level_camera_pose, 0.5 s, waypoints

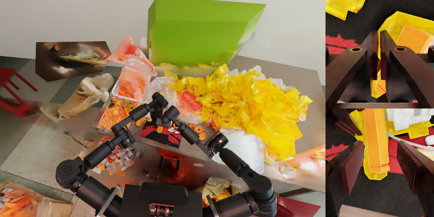R 19 1221 644, -4 92 38, 98 11 -16, 41. L -24 1268 694, 0 100 0, 95 0 30, 3. Camera 1295, 2 84 55, 100 -2 0
R505805411496592538598511484041 L494817424500600500595500530003

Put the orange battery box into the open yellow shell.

R512786407496592539598511484042 L494813424500600500596500530009
